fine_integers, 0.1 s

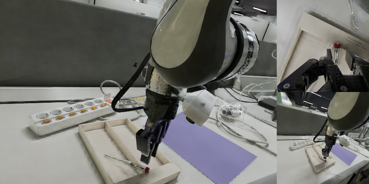R 358 102 79, -2 0 -100, -52 85 1, 31. Camera 70 338 371, 80 -48 -35, -45 -88 18
35839,10173,7867,8489,-30107,-122,3104

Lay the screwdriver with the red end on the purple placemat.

35789,10430,7445,8560,-30160,47,3177
